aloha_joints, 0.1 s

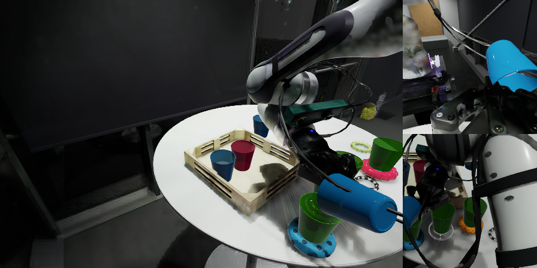R joints 19 53 -16 -84 37 54 17, 387 190 159, -94 32 -13, 32 95 -3, 5. Camera 286 563 448, 76 -42 -49, -51 -86 -4
[0.338, 0.927, -0.275, -1.471, 0.639, 0.935, 0.304, 0.06]

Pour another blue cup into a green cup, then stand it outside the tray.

[0.319, 0.942, -0.261, -1.450, 0.645, 0.918, 0.332, 0.00]
